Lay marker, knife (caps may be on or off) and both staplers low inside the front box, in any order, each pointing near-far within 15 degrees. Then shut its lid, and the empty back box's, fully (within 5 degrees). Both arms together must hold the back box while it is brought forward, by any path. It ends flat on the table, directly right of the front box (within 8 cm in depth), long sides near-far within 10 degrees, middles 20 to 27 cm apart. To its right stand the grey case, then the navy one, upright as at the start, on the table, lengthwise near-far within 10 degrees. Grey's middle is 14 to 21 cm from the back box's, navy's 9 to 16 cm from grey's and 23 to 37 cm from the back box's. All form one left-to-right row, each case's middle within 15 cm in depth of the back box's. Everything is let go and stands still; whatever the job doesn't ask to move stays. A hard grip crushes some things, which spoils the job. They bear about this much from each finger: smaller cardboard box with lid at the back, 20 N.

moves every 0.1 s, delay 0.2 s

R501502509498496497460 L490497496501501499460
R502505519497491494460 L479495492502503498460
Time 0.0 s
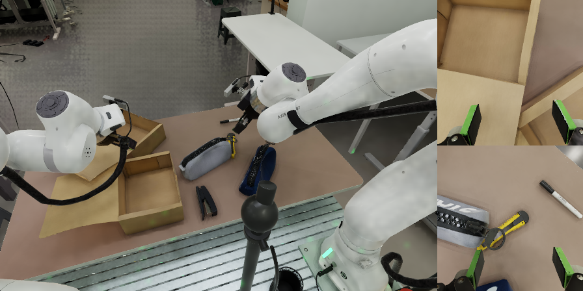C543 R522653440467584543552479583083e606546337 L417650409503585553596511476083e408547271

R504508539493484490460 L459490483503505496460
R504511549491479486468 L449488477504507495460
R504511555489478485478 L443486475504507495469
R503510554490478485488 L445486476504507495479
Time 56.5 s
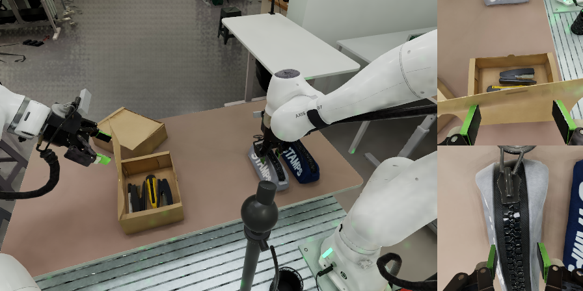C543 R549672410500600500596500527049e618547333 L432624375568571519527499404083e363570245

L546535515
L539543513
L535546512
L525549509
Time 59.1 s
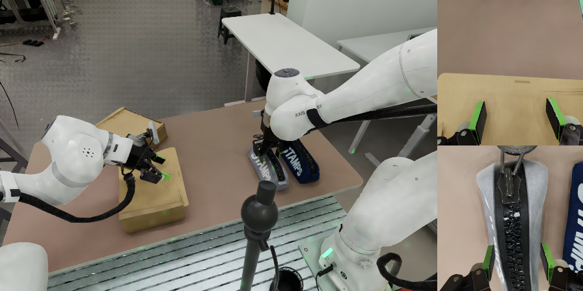C543 R549671410501600500596500527062e618547332 L459657387564572526541497409066e370557281

R499476500501491501500 L468491520490471507500
R486462505501483503500 L467491521490471506500
R473457511501475503500 L467491521489471506500
R455470519500474503500 L467491521489471507500
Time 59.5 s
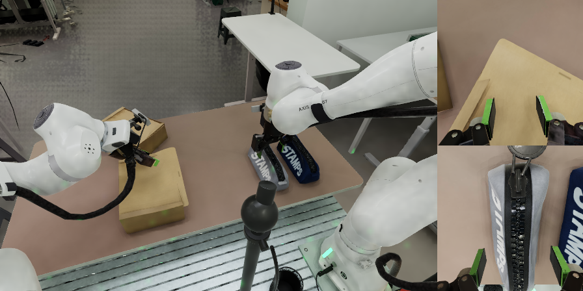C543 R547663411499600501593500537078e620548331 L445654396544581538576490435050e386551273

R447487522500477502500 L467490520489471507500
R441501525500479502500 L468490521489470507500
R441499526500479503500 L467491521489470507500
R444496526500479503500 L467493522489470507500
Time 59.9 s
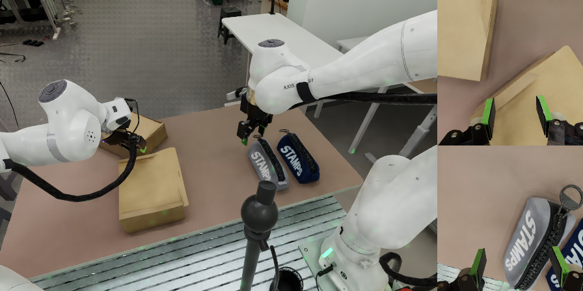C543 R529653418496600502574502567078e614547339 L430650405520590539596489475050e401548273

R444498526500479503500 L467493522490471507500
R442499525501479503500 L467496522491471504500
R442498525500480503500 L468498522493470500500
R443497525500480503500 L468502523495469497500
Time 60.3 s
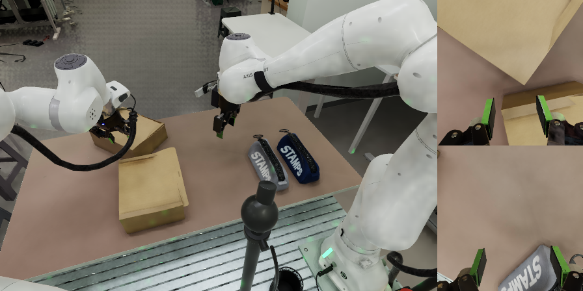C543 R505653428491600502549503587078e594548351 L416647413497596528598497521050e408547282

R443497525500479503500 L468504523496469496500
R443498526501479503500 L469505523496470495500
R443498526500479502500 L468506523496470495500
R443497526500479502500 L468506523497470495500
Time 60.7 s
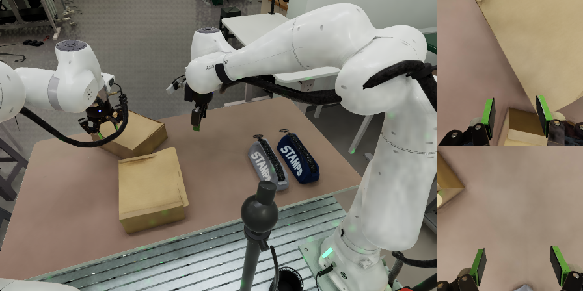C543 R481652438487599501520502598078e575555361 L402648422490598518578496563050e408549295

R442496526500479502500 L469506523497470495500
R449497524500481503500 L470506523497469494500
R455497521500484502500 L469506523496469494500
R470497515500489502500 L469506524496470494500
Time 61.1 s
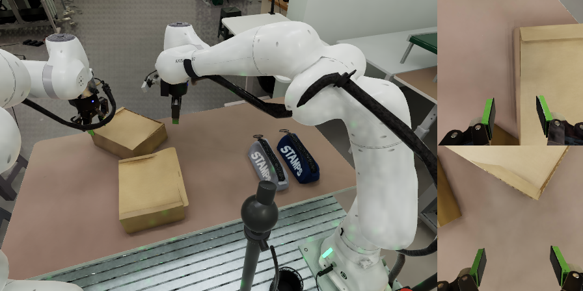C543 R457652448485599498489500599078e558569371 L388650431491599510541494591050e407553309

R480497509500493501500 L470506524496470494500
R493497504499497501500 L473505522497473495500
R499498502 L477505519497477496500
L487503513498485497500
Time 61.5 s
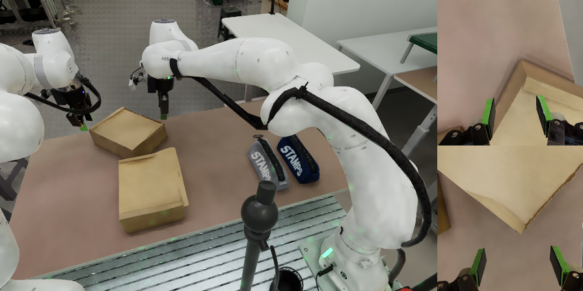C543 R446651453484599496475500597078e550583379 L374653439497600502496497600050e403560323

L492501508499491498500
L499500504500496499500
hold
L503501501
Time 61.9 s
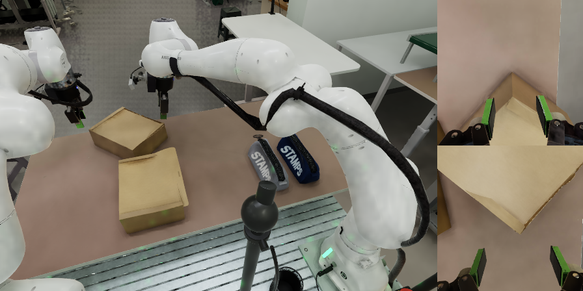C543 R446651453484599495475500597078e549584380 L367654444499600500475500597050e401566330

L502501501
hold
hold
hold
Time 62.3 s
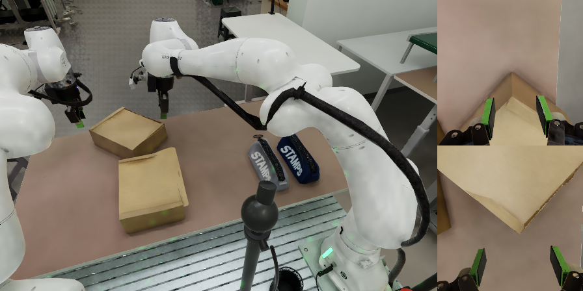C543 R446651454483598495475500597078e549584380 L368654444500600500475500597050e401566330

hold
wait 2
R500507502500500500472 L502506500
R500514503500499500472 L504513500500499500500
R499529505500498500476 L508525500
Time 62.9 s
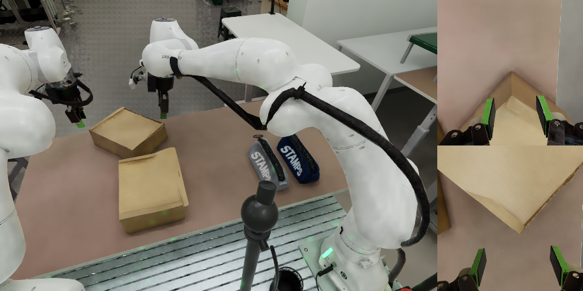C543 R446651454483598495475500597076e549584380 L368655444500600500475500597050e401566331

R498538506500498500486 L511533500500498500500
R497536504 L509531500
R496527501 L506525502
R497514498 L502514501
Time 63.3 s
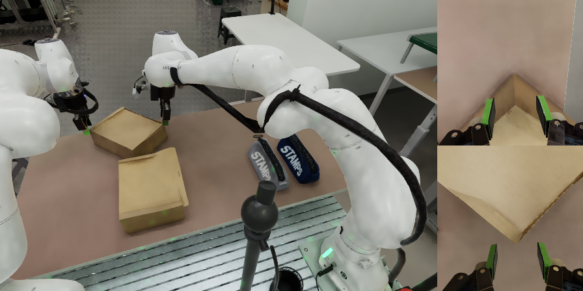C543 R446663455484599495473501596050e548587381 L371665444500600499474501596050e402568332

R498510499 L502509501
R497506499 L503505501
R496503499 L504503502
R492501498 L507502502
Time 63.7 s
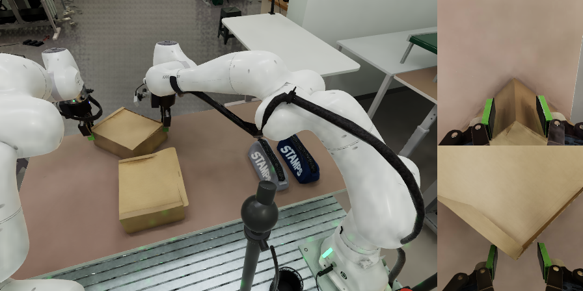C543 R445670455484598495473501596050e547589382 L372671444500600499473501596050e403569334

R490500499 L509501502
R490501499 L509500502
R490500500 L511500501
R490500500 L511501500
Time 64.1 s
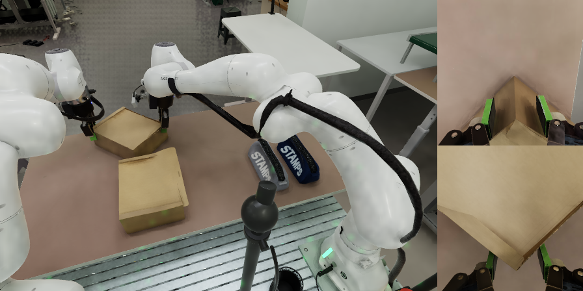C543 R443670455484599494472501596050e546591382 L374671445500600499473501596050e403569334

R491500499 L512501500
R491500499 L512500500
R491500499 L512500500
R491500499 L512500500
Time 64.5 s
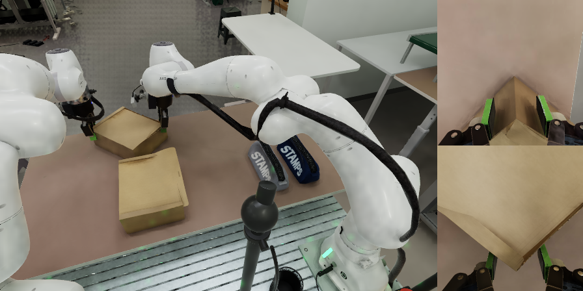C543 R443670455485599494472502596051e545593383 L374671445499600499473500596051e403569334

R491500499 L512500500
R491500499 L512500500
R491500499 L512500500
R491500499 L512500500
R491500499 L512500500
R491500499 L512500500
R491500499 L512500500
R491500499 L512500500
R493490498501503502500 L510491502500502499500
R495480496501504502500 L508481503500503499500
R496460492501506502500 L508461505500506498500
R496449488501508501500 L508450506500508498500
R500446484501510500500 L513445506499509499500
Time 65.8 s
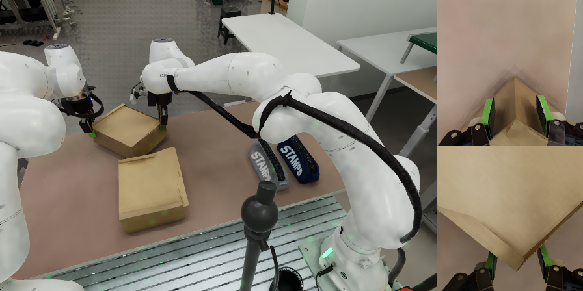C543 R443665454484599495476501597051e547590382 L374666446499600500476500597051e403569334

R505450481501510500500 L519449505499510499500
R520462474501511500500 L534462499499511499500
R530471467501512501500 L546471492499511498500
R539488463502511501500 L555487485499510499500
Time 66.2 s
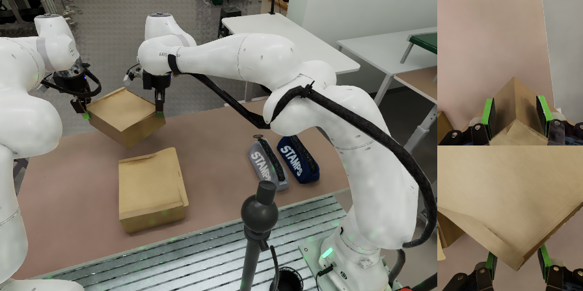C543 R446644447485599497489501599051e552578375 L376645449499600500489500599051e404567331

R539497464502509501500 L556496483500509499500
R540504465501509500500 L556503481500508499500
R539502467501509500500 L556503482500508499500
R539500467502509501500 L556501482500508499500
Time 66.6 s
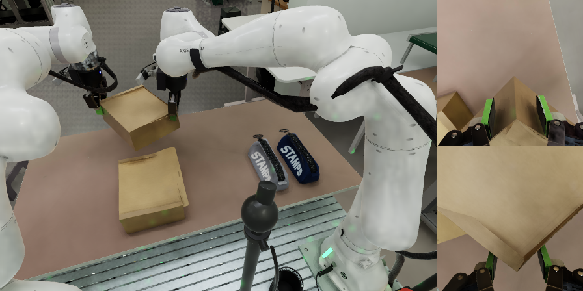C543 R464638432486599499503502600051e569558361 L395640444499600500504500600051e408562325

R539501467502509501500 L556502481500508499500
R539501467502509501500 L557502480500508499500
R538500468502509500500 L556501481500508499500
R538500469502508500500 L556501481500508499500
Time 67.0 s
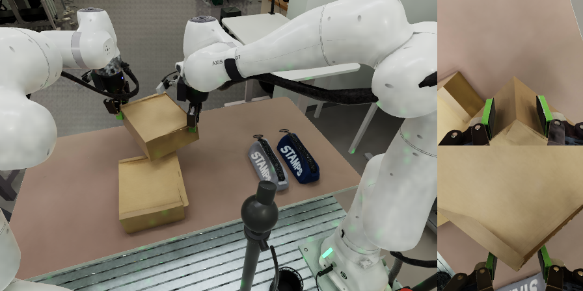C543 R483639417487599501516502599051e589549351 L416640438499600500517500599051e412558319

R538500469502508501500 L556502480500508499500
R538500469501509501500 L557502480500508500500
R538499469501509501500 L557501480500508500500
R537499470502509500500 L556501480500507500500
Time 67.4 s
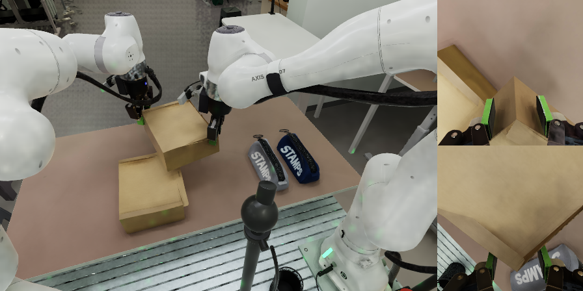C543 R501640403489599502528501596051e608546341 L437641431500600500529500596051e416556314

R537499470502508500500 L557501479500507499500
R537499470502508500500 L556502479500508499500
R537499472501508501500 L556501480500508499500
R530498477501507501500e534519471 L548501482500507499500
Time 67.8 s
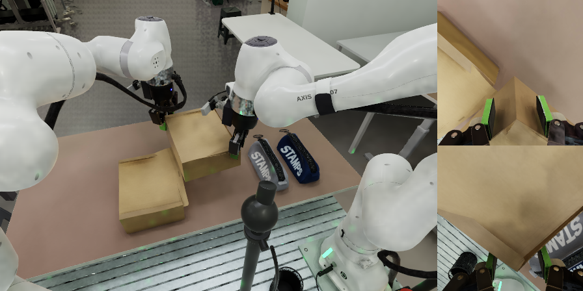C543 R518640388491600503539501592051e628550331 L459641424499600500540500592051e420555312

R524498482501506501500e526518475 L541501485499505500500
R513498491501504500500 L527501490499503500500
R507498495501503500500 L519501492
R499498500 L510500494
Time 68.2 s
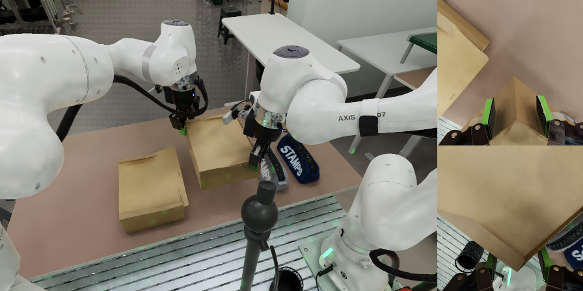C543 R532641378492600504547500588051e642558320 L475642419499600500548500588051e423555312

R497497502 L507499495
R496497503 L505499495
R496497503 L505499496
R496497503 L505499496
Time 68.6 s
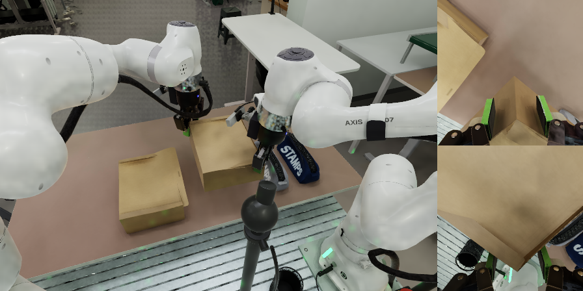C543 R533641377492600505549500587051e644559319 L478642418499600500548501588051e424556313

R496497503 L505499496
R496497503 L505499496
R496497503 L505499496
R496497503 L505499495
R496497503 L505499495
R496497503 L505499496
R496497503 L505499496
R496497503 L505499496
R496506503 L505508496
R496515503 L505517496
R496534503 L506536496
R496544503 L505547496
R495546504 L505548496
R495540504 L505542497
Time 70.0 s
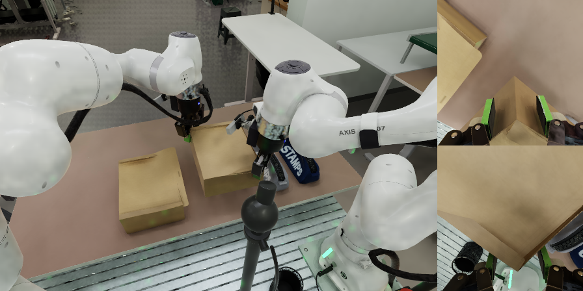C543 R534651376493600504549500587051e642558320 L478652418499600499548501588051e425557314

R494529504 L504531497
R495524504 L505526496
R495514503 L504516496
R495508503 L505510496
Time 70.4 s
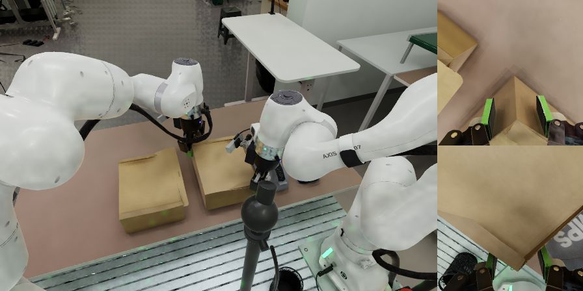C543 R534667376493600504549500587051e636554323 L478668418499600499548501588051e427560318

R495500503 L505503496
R500500500500500500500 L500500500
R500500500 L500500500
R502499499 L502500499
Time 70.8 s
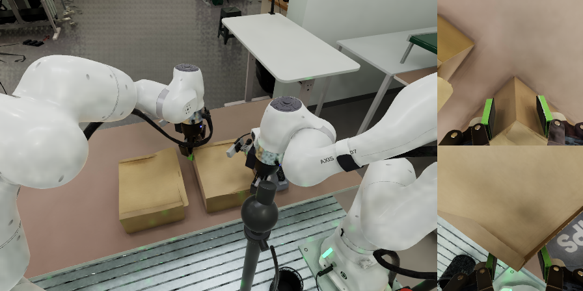C543 R534670376492600505549500587051e634553324 L478672418499600500548501588051e427560319

hold
hold
hold
hold
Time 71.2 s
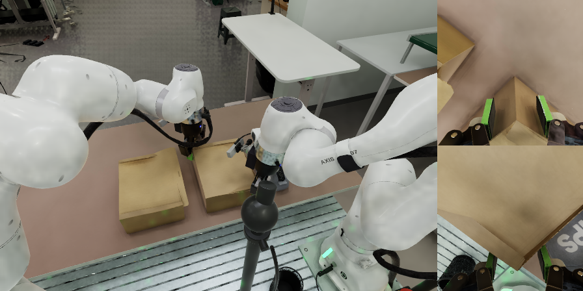C543 R535670376492600505549500587051e635553324 L478671418500600499548501588051e427560319

hold
hold
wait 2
R503500499500500500528 L497500502500500500510
R506500497500500500528 L494500503500500500510
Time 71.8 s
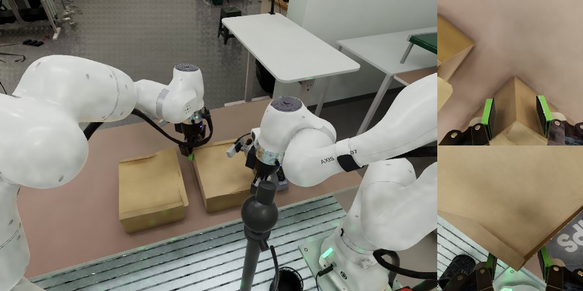C543 R534670376493600504549500587051e635553324 L478672418500600499548501588051e427560319

R505489497500500500524 L495488503500500500508
R502478499500500500515 L498477501
R502457500500500500505 L497454500
R504445501 L493442500
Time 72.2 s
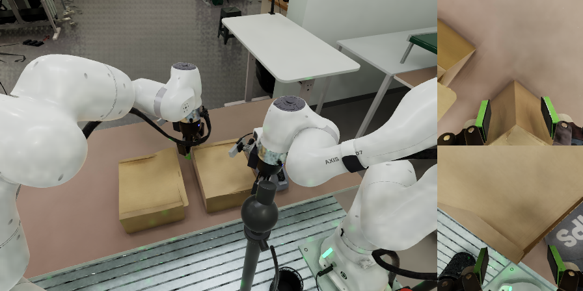C543 R536668375493600504549500587075e638555322 L477669419500600499548501588061e426560319

R509444501 L486443503
R511453503 L482454504
R508472503 L486474504
R505482503 L491484502
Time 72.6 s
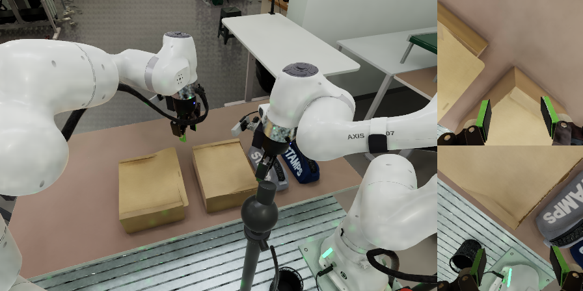C543 R538647375492600504549500587078e647561317 L473647420500600500548500588060e424556313

R503494501 L497494500
R502499501 L499498500
hold
hold
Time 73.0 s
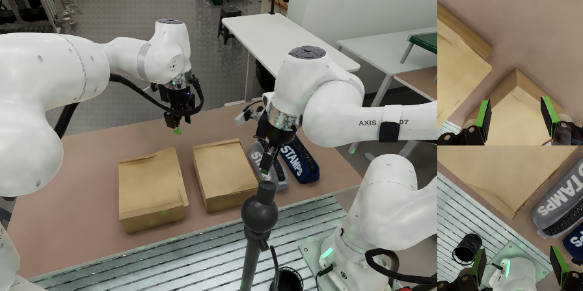C543 R539640376493600504549500587078e649563316 L470642421500600499548501588060e422555312

hold
hold
hold
hold
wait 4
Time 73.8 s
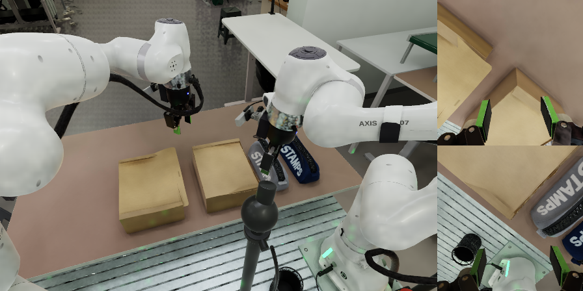C543 R540640376493600504549500587078e650563316 L470642421500600499548501588060e422555312

hold
hold
hold
hold
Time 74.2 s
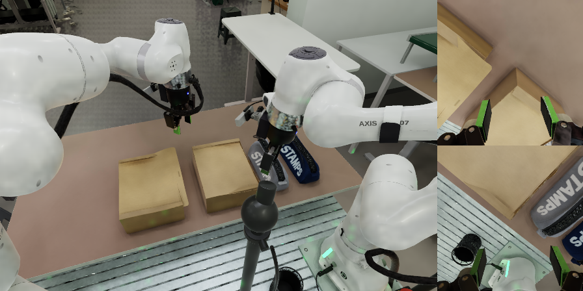C543 R540640376493600504549500587078e650563316 L470642421500600499548501588060e422555312

done
